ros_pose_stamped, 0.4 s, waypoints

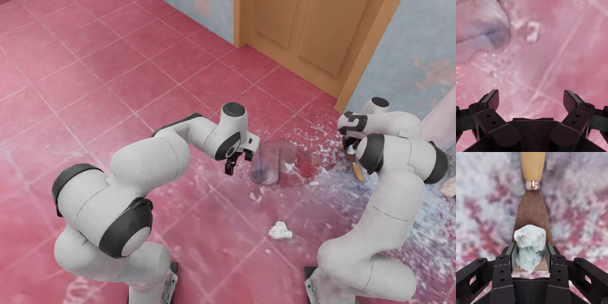R 630 -546 32, -1 0 -100, -13 99 0, 37. L 397 36 241, 0 0 -100, -96 27 0, 83. Camera -146 27 1191, 53 3 -85, 3 -100 -1
right_pose: {position: {x: 0.6297, y: -0.5458, z: 0.0315}, orientation: {x: 0.065, y: -0.998, z: 0.000, w: 0.004}}
right_gripper: {position: 0.0370}
left_pose: {position: {x: 0.3971, y: 0.0361, z: 0.2413}, orientation: {x: 0.602, y: -0.798, z: 0.000, w: 0.001}}
left_gripper: {position: 0.0835}

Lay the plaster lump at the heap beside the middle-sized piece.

right_pose: {position: {x: 0.5787, y: -0.6050, z: 0.0677}, orientation: {x: 0.066, y: -0.998, z: -0.001, w: 0.003}}
right_gripper: {position: 0.0001}
left_pose: {position: {x: 0.3970, y: 0.0362, z: 0.2413}, orientation: {x: 0.602, y: -0.798, z: 0.000, w: 0.001}}
left_gripper: {position: 0.0834}
